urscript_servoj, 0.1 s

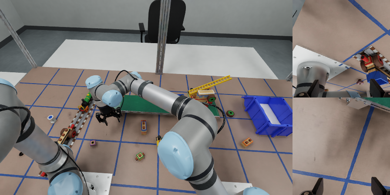R joints 141 -44 54 -90 -93 34, 381 279 115, -10 -18 -98, 29 -95 14, 73. L joints 39 -92 -112 -109 90 1, -62 665 182, 41 -53 -74, 79 61 0, 80. Camera -110 57 897, 67 3 -74, 6 -100 1
servoj([2.4558, -0.7608, 0.9478, -1.5736, -1.6150, 0.5997]) # right
rq_move(43) # right
servoj([0.6721, -1.6051, -1.9461, -1.8988, 1.5779, 0.0144]) # left
rq_move(23) # left

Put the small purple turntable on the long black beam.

servoj([2.5818, -0.7110, 0.9582, -1.7743, -1.5889, 0.7133]) # right
rq_move(44) # right
